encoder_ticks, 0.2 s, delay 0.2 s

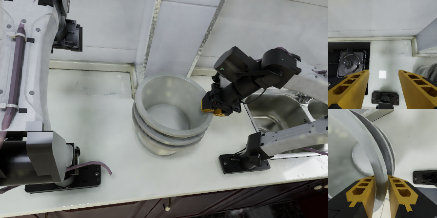R joints 58 65 64 -72 0 71, 119 -118 195, 16 25 -96, -20 -94 -27, 20. L joints -1 64 85 -78 -3 -1, 244 314 312, 55 4 -83, 2 -100 -4, 59. Camera -240 217 703, 56 -29 -78, -17 -96 23
2707,2788,2776,1227,2054,2860,20,2035,2779,3019,1163,2015,2041,59

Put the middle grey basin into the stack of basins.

2704,2783,2763,1229,2049,2852,0,2047,2783,3027,1167,2047,2046,60
